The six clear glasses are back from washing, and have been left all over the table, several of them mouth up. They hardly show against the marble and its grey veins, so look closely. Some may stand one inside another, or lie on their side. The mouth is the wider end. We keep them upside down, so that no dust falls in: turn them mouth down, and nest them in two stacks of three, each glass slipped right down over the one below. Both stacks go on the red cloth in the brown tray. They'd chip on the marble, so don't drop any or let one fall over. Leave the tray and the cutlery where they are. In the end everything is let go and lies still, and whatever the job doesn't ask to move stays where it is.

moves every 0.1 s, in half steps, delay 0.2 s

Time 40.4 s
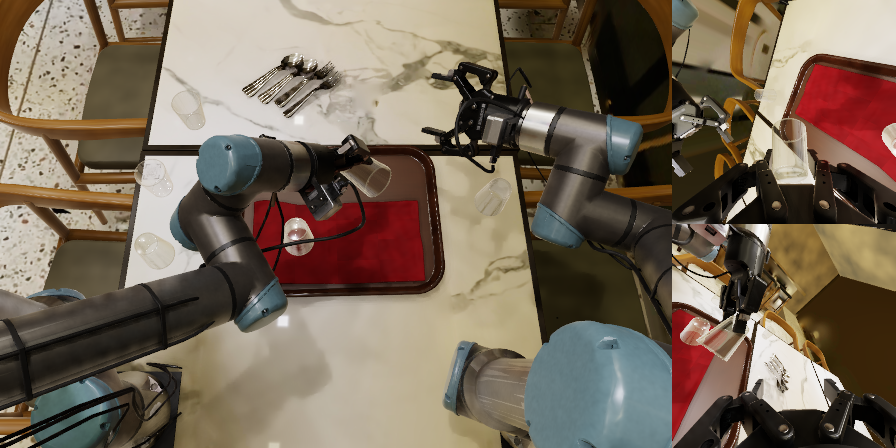C570 R533676374423538551511429570088 L503693348554576537429564472054

L353552432558570599490
L378538452547560582490
L408526468535546561490
L441514481523530540490
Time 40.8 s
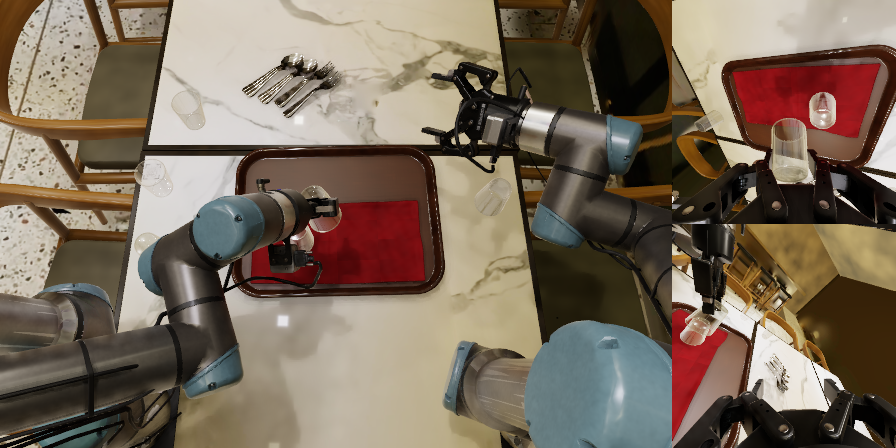C570 R533676374423538551511429570088 L484702336529584546404527511054

L467508491514518523490
L482504495507510513490
L492502497503506506490
L496502498
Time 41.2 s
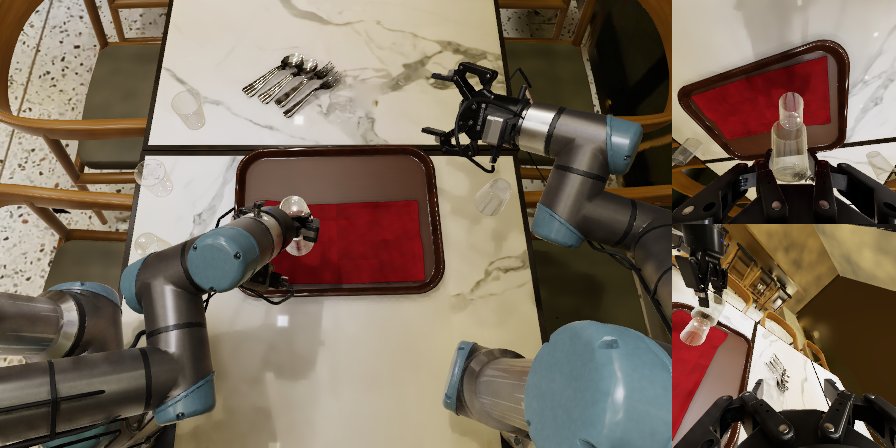C570 R533676374423538551511429570088 L475704333519583553404505527054

hold
hold
hold
hold
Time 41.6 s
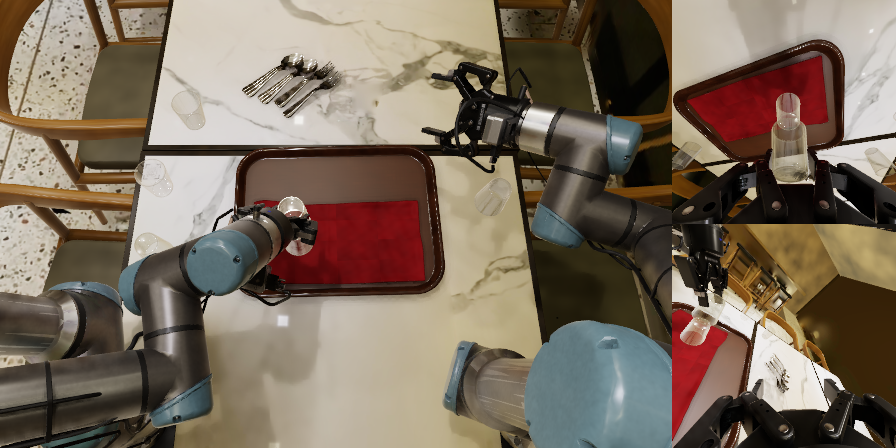C570 R533676374423538551511429570088 L475704332519583553404503529054

hold
L502510500
L502520500498498502490
L502530500
L502538500
L502538502
L502536506
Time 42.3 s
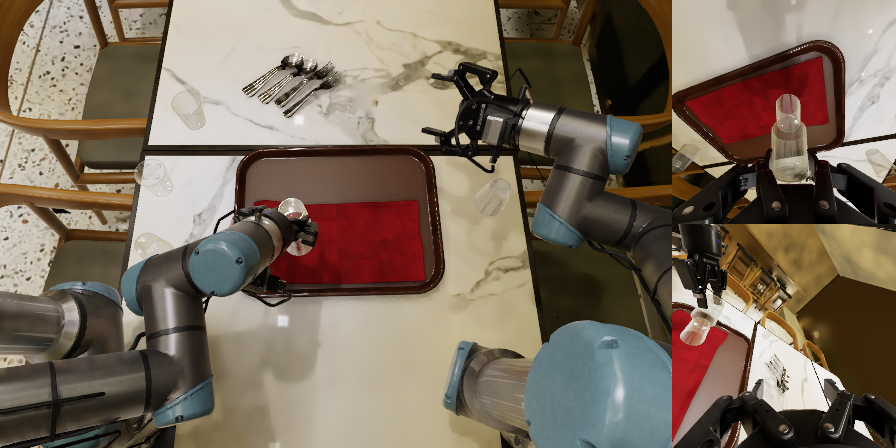C570 R533676374423538551511429570088 L475706332518583553404502529054

L502534506
L502534506
L500536504
L500538500
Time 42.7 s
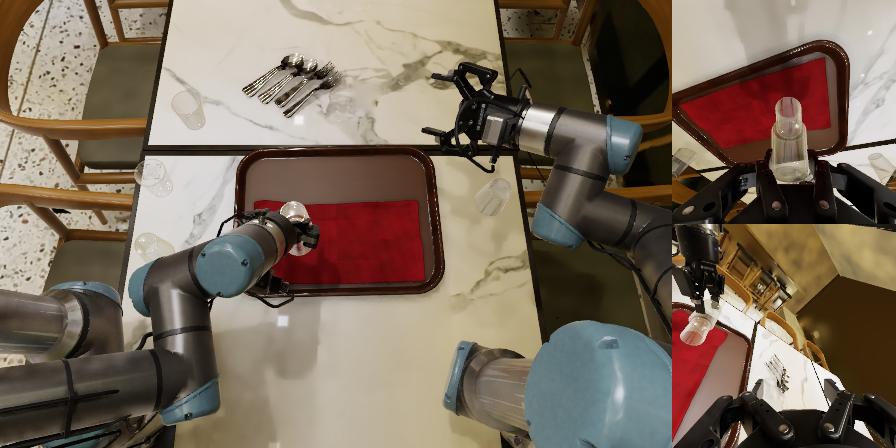C570 R533676374423538551511429570088 L475711333518583553404502529054

L498540500
L498542500
L500538500
L500534500
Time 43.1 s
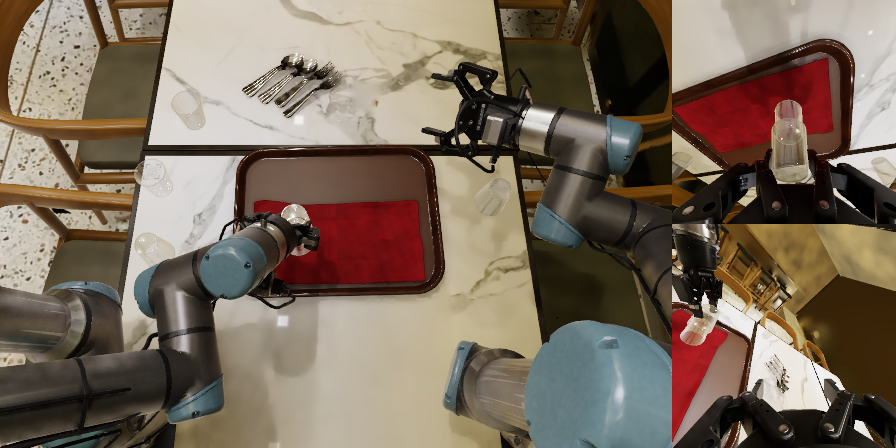C570 R533676374423538551511429570088 L475715333517583553404502529054

L500526500
L500522500
L500514500500500500534
L500510500500500500534
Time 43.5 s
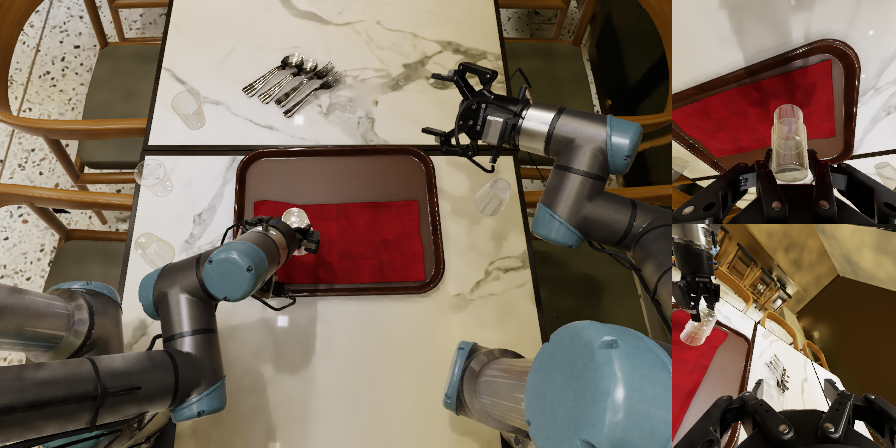C570 R533676374423538551511429570088 L475719333517583553404502529054

L500502500500500500534
L500496500500500500534
L500484500500500500528
L500474500500500500513
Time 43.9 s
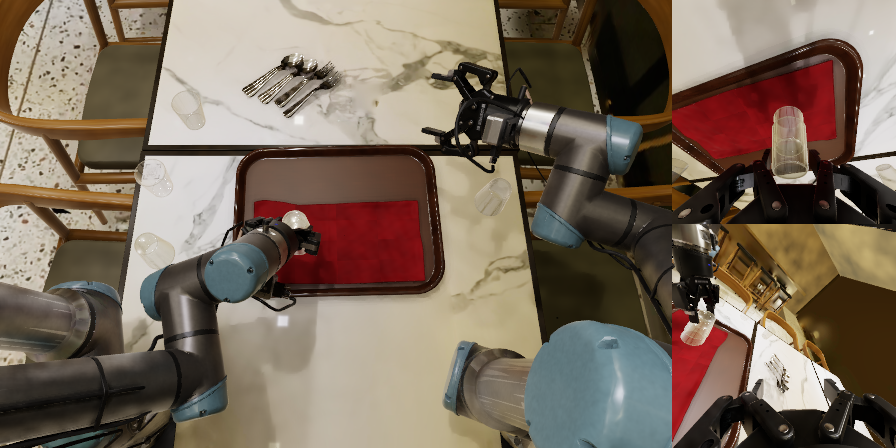C570 R533676374423538551511429570088 L475720333517583553404502529067

L502464500
L502458500
L502456500
L502454500
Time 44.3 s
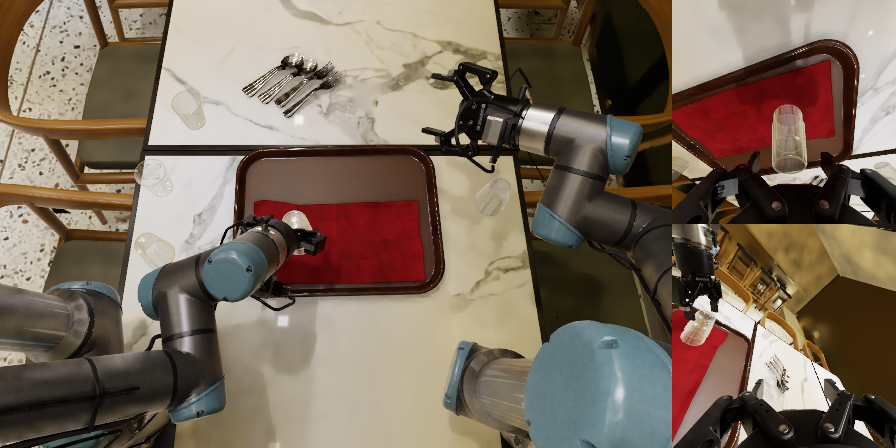C570 R533676374423538551511429570088 L475718333517583553404502529087

L502454500
L502454500
L502454500
L500454500
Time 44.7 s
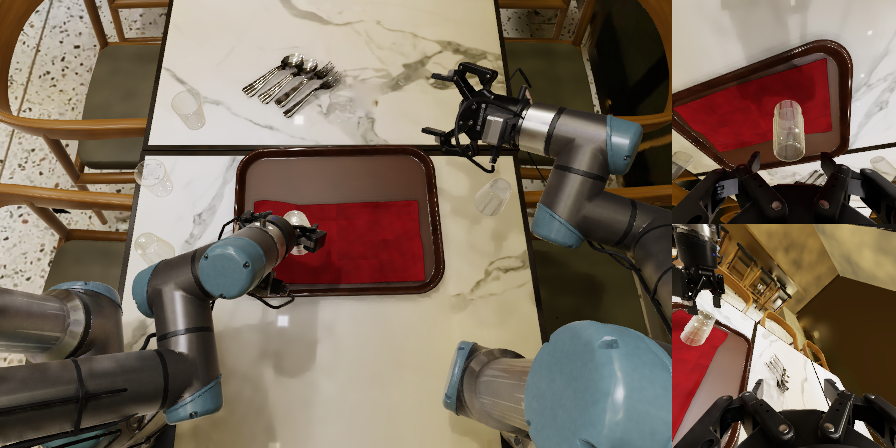C570 R533676374423538551511429570088 L475713333517583553404502529087

L500454500
L500454502
L502464502
L502474502
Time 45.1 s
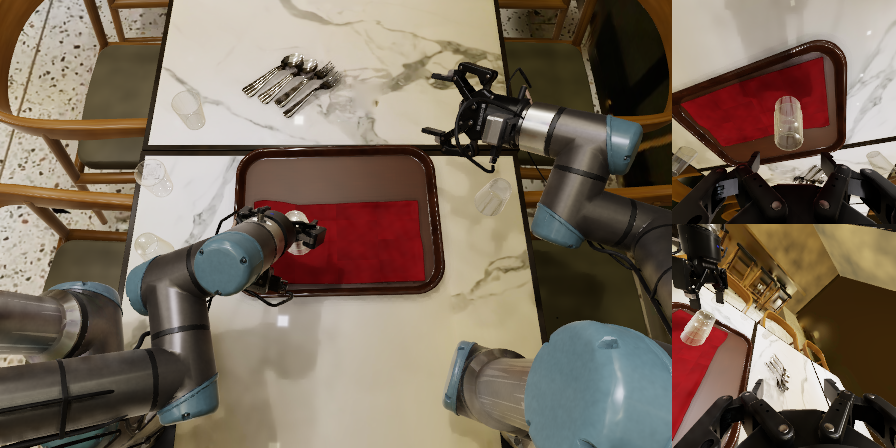C570 R533676374423538551511429570088 L475708333517583553404502529087

L502484500
L500492500
L500496500
hold
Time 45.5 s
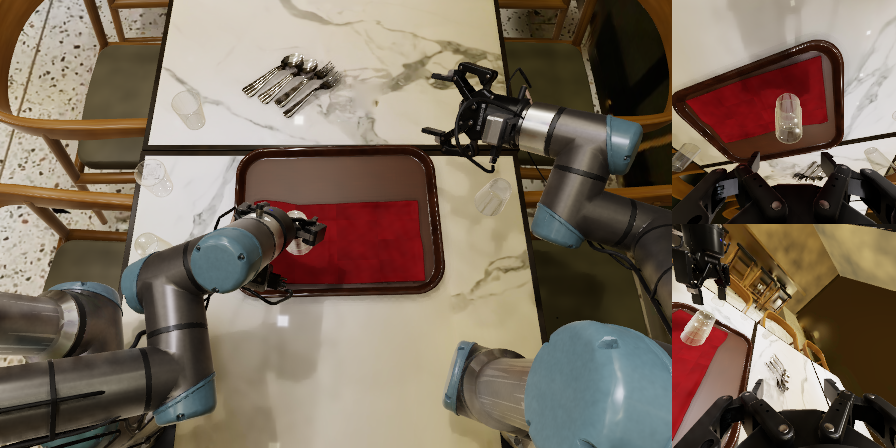C570 R533676374423538551511429570088 L475704333517583553404502529087

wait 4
L487504513500496500500
L446514544500482500500
L387528585500462500500
L313546623502440502500
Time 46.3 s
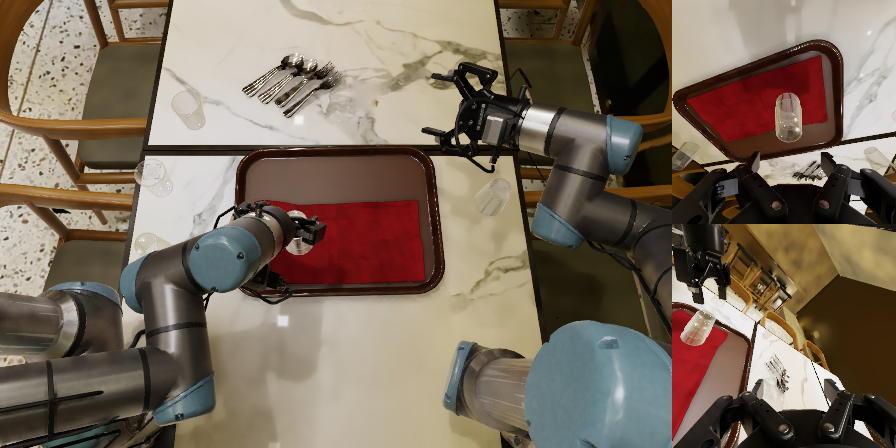C570 R533676374423538551511429570088 L474704333517583553404502528087

L333540607502446502500
L280550619502432502500
L234556613502422502500
L278546586502436502500
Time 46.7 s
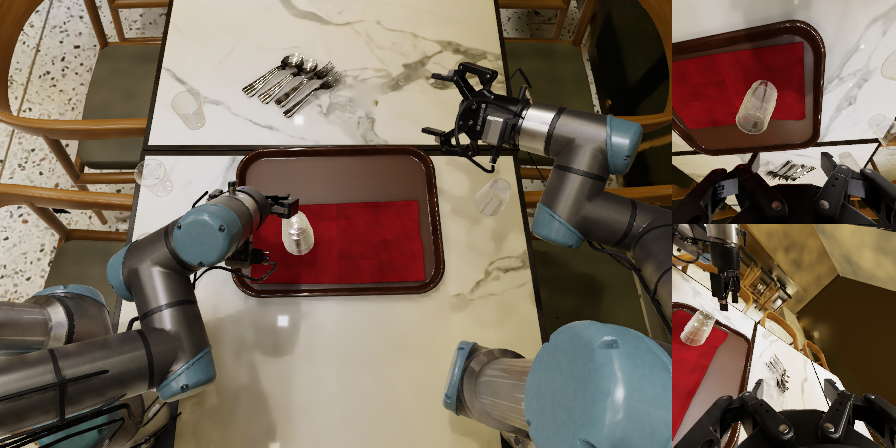C570 R533676374423538551511429570088 L458707345507583555400502510087

L243550575502428504500
L237550553502428504500
L290540535502442504500
L300538520502446502500
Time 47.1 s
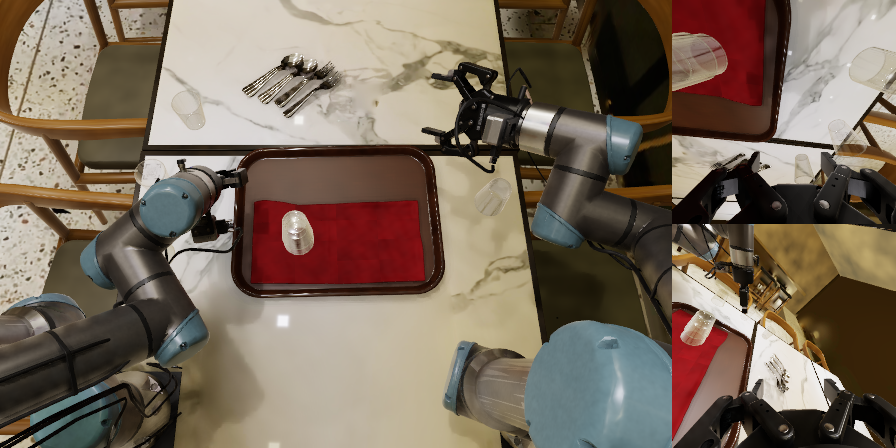C570 R533676374423538551511429570088 L430713357490583556402501481087

L343530509502458502500
L389522503500470502500
L428514500500482502500
L460508499500490502500
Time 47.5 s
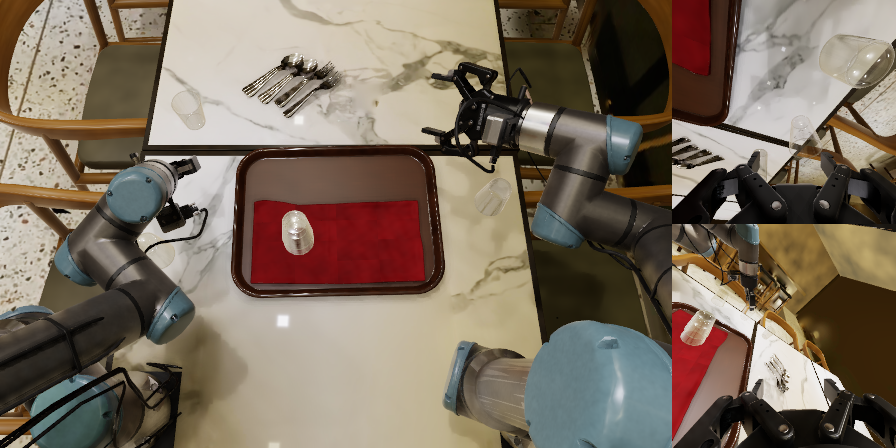C570 R533676374423538551511429570088 L407717361478582553408500460087

L480504498
L490504499
L494502500
L496502498
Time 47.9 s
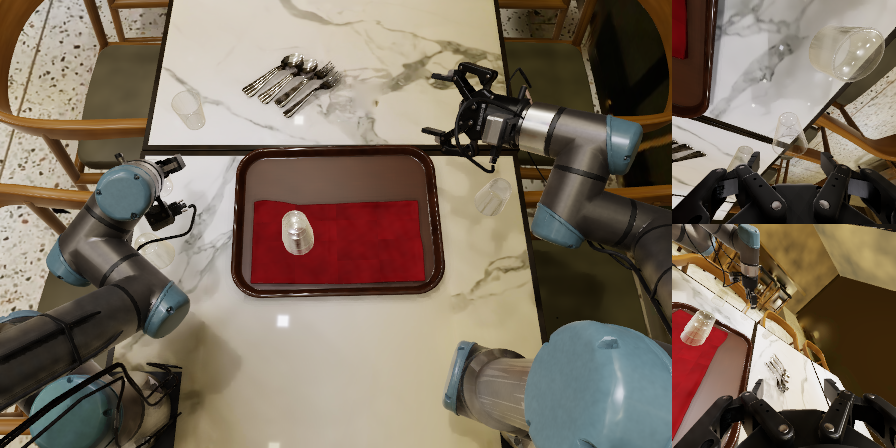C570 R533676374423538551511429570088 L399719361473582551412500453087

L498502498
hold
hold
hold
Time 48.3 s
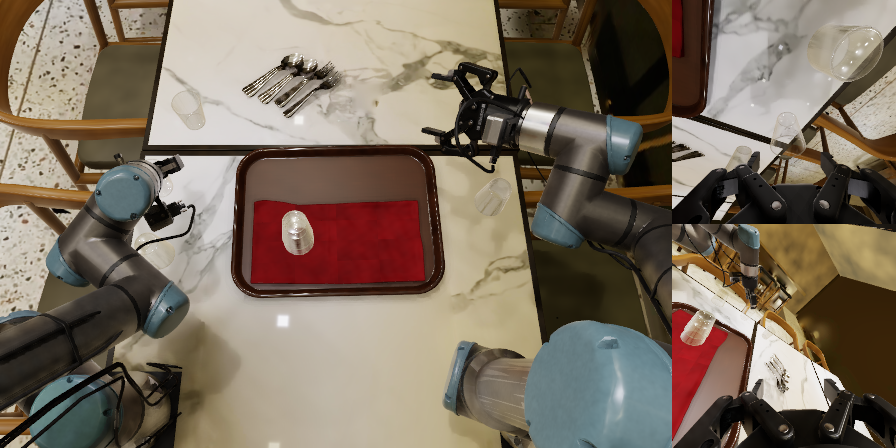C570 R533676374423538551511429570088 L398719361472582551412500453087

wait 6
L500506504
L500510506
L497522508
L495532512
L493540511
L491544513
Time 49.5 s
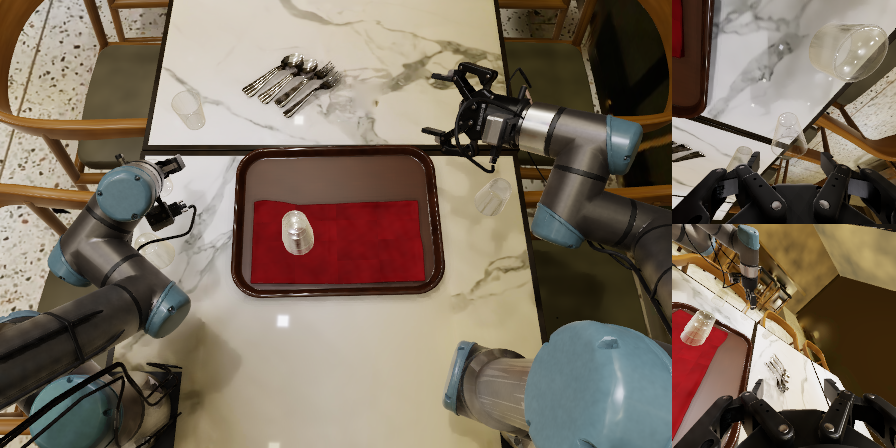C570 R533676374423538551511429570088 L399720361473582551412500453087

L491546513
L491548513
L491548513
L491548513
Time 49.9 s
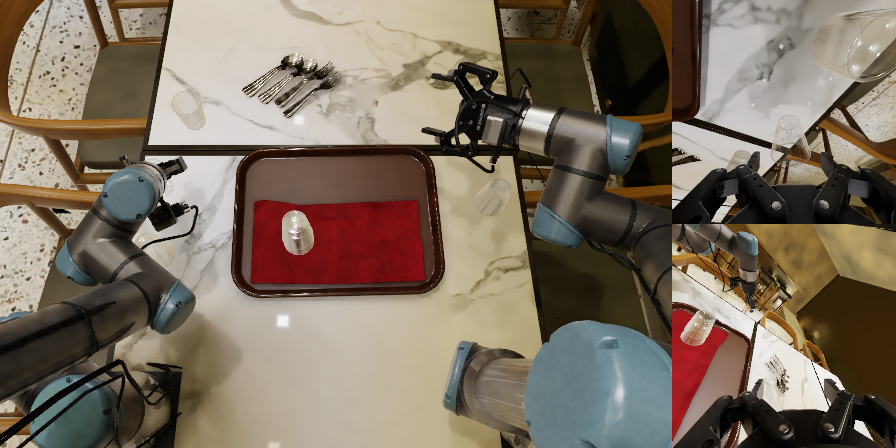C570 R533676374423538551511429570088 L398725363473582551412500453087

L491542511
L491538509
L492522505498500500460
L494506503498500500460
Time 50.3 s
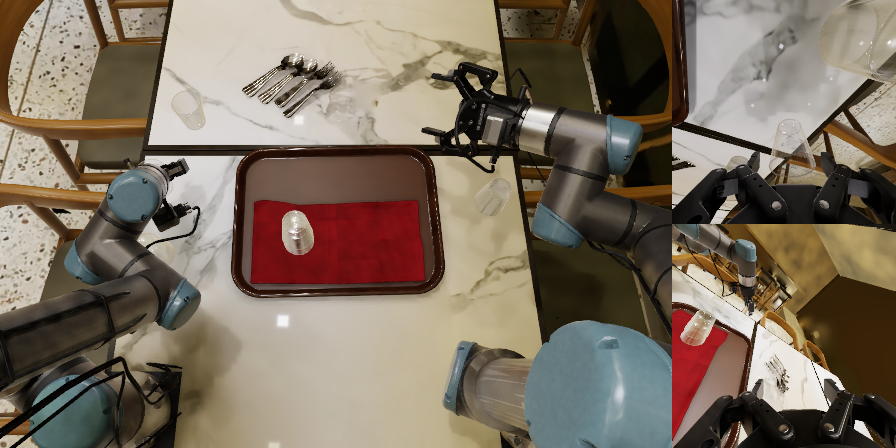C570 R533676374423538551511429570088 L397730365473582551412500453087

L496494500498500500460
L496486500
L498480500500500500460
L498478502500500500460
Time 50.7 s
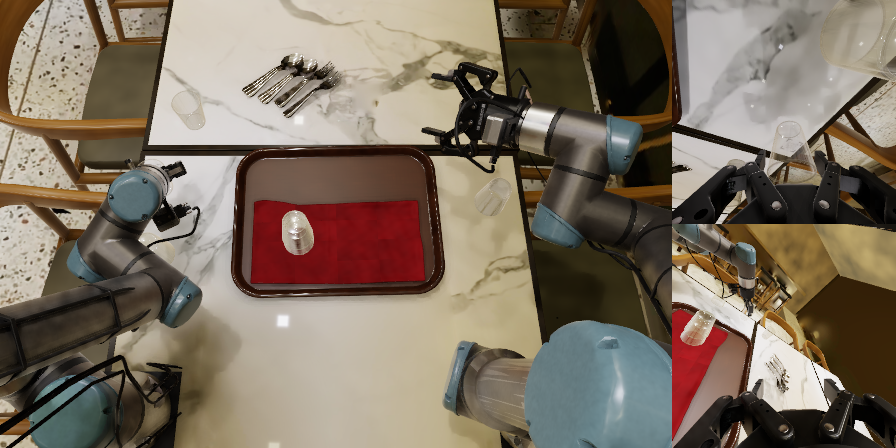C570 R533676374423538551511429570088 L397732365473582550412500453069

L498474502500500500460
L498470502500500500460
L498466502
L498462500
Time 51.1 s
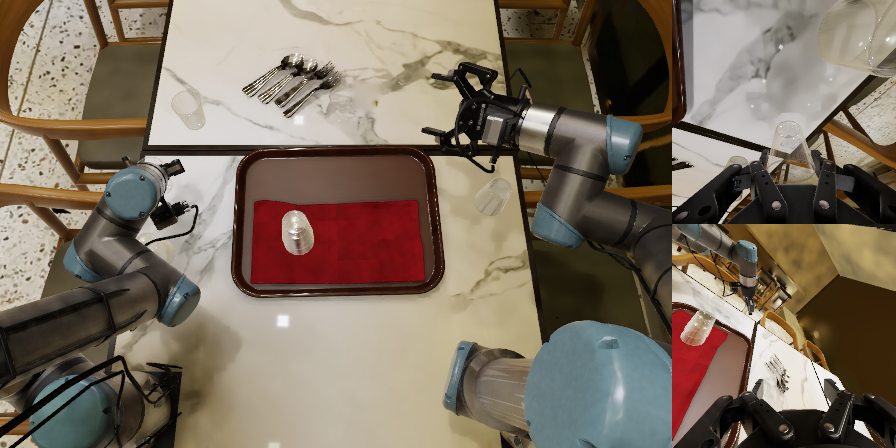C570 R533676374423538551511429570088 L397729365473582550412500453065

L498460500
L498460500
L498460500
L500460502
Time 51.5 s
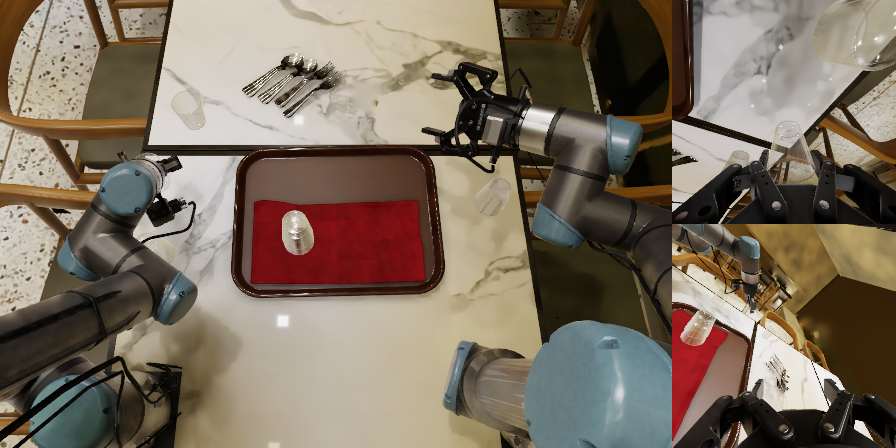C570 R533676374423538551511429570088 L397725365473582550412500453065

L500458502
L500458502
L498468502
L498478500
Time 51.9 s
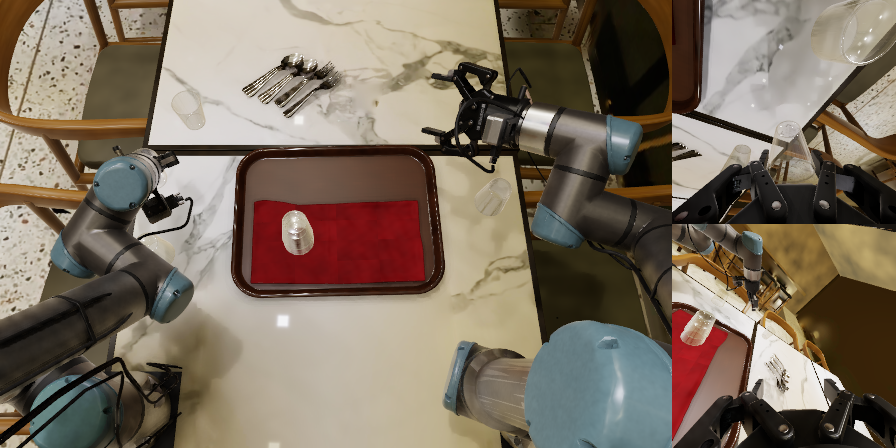C570 R533676374423538551511429570088 L397720365473582550412500453065

L498488500
L498494500
hold
hold
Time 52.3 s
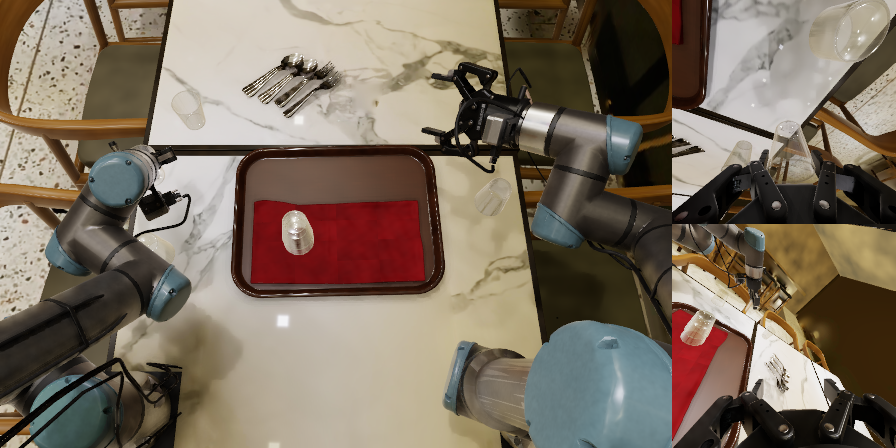C570 R533676374423538551511429570088 L397717365473582550412500453065

hold
L504498502500498496490
L521500508501496488490
L547498514502492472490
L580496523502488454490
L614488531501484436490
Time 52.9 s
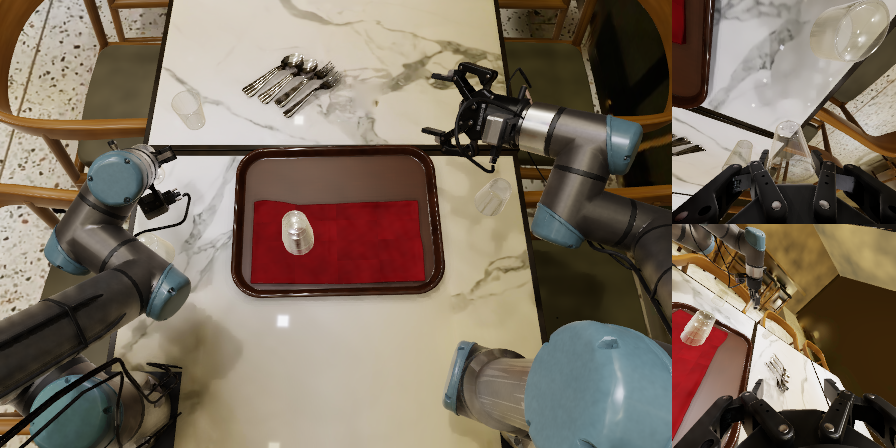C570 R533676374423538551511429570088 L397717365474582550412501453065

L645476540501482420490
L673458546500480406490
L695438550496480395490
L709414551493482387490
